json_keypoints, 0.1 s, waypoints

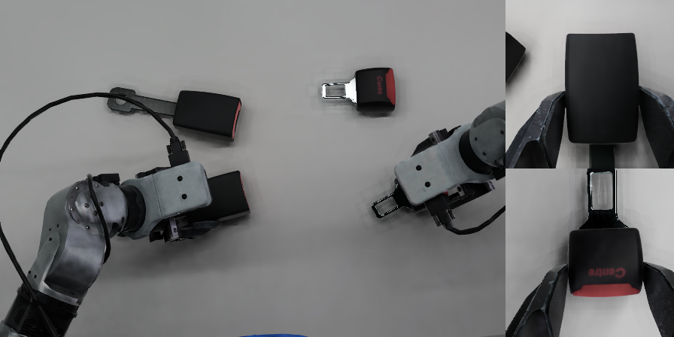R 244 -212 21, -11 33 -94, 94 34 0, 51. L 248 50 22, 11 -70 -70, -99 -15 0, 49. Camera 88 10 964, 20 -2 -98, -10 -100 0
{"right": {"points": [257.8, -250.8, 133.3, 210.9, -223.8, 20.5, 277.4, -199.6, 20.9]}, "left": {"points": [235.0, 134.5, 105.7, 214.0, 44.8, 21.4, 282.5, 55.2, 21.7]}}

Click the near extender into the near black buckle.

{"right": {"points": [256.4, -248.6, 142.1, 216.0, -220.5, 29.4, 266.8, -201.5, 29.0]}, "left": {"points": [234.3, 134.5, 114.4, 219.6, 46.2, 30.1, 273.4, 54.4, 29.6]}}
